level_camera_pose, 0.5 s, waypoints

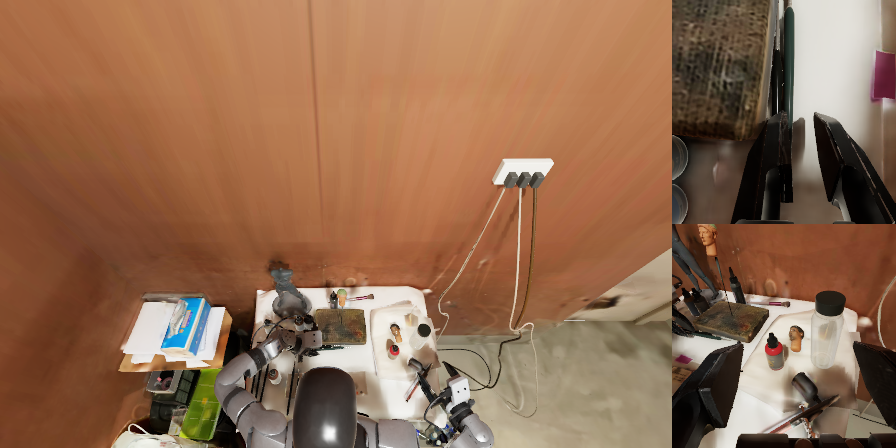R 272 902 223, -36 25 90, 93 6 36, 80. L -69 1066 328, 62 78 5, 9 -1 -100, 18. Camera 1087, 0 76 65, 100 0 0
R568726306464525590593506536080 L483766332562578505509499400018

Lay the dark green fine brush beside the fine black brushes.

L483768332562578505509499400018
